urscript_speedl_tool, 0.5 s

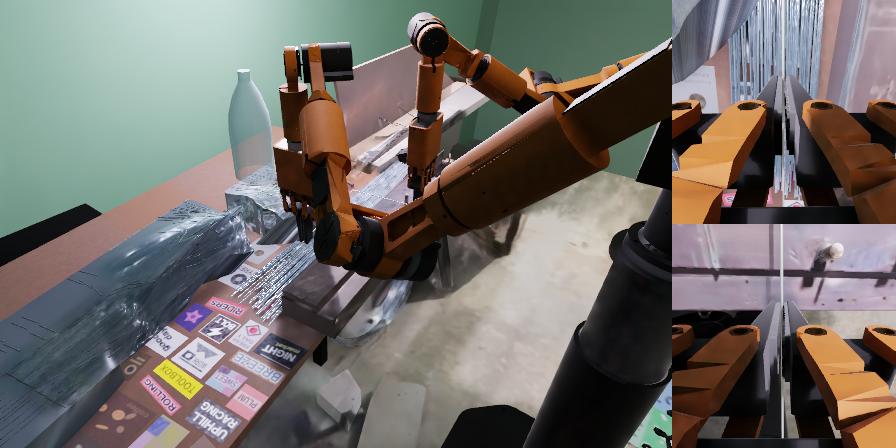R 176 466 773, 5 100 7, 51 -8 85, 2. L -57 480 683, 3 100 8, 87 2 -49, 2. Camera 550, 0 56 83, 100 0 0

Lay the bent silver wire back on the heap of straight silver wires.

speedl(in_tool([0.009, -0.001, 0.032, -0.13, -0.01, 0.00]), a=5) # right
rq_move(255) # right
speedl(in_tool([-0.001, -0.009, 0.056, -0.01, 0.12, 0.00]), a=5) # left
rq_move(255) # left
